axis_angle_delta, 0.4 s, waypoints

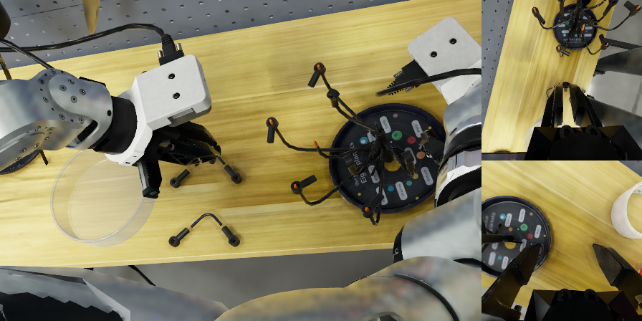R 331 -160 16, 42 25 -87, 60 -80 6, 82. L 255 74 108, 21 -41 -89, -91 -40 -3, 10. Camera -15 -215 697, 37 37 -85, 15 -93 -33

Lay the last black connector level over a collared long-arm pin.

right position: -0.2 -0.3 -0.2; rotation: -0.66 0.52 -0.55 1.5
left position: 0.7 -6.0 2.5; rotation: -0.88 -0.43 0.19 21.2; gripper: 0.4
